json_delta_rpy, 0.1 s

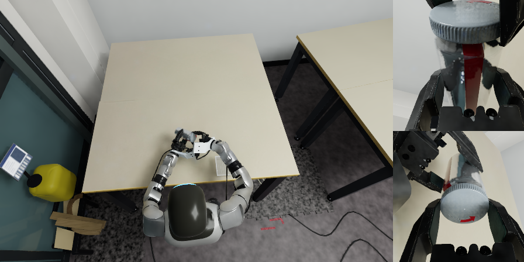R 407 -37 149, 59 74 -32, 64 -18 75, 51. L 446 10 130, 88 -47 7, -9 -32 -94, 52. Camera -111 -23 1099, 50 -3 -86, -10 -99 -2

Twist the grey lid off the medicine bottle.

{"right": {"position": {"x": -1.4, "y": -2.2, "z": 0.8}, "rotation": {"roll": -0.8, "pitch": -1.0, "yaw": 0.3}, "grip": 0.12}, "left": {"position": {"x": -0.4, "y": -0.6, "z": 0.1}, "rotation": {"roll": 0.0, "pitch": 0.0, "yaw": -0.2}, "grip": 0.14}}
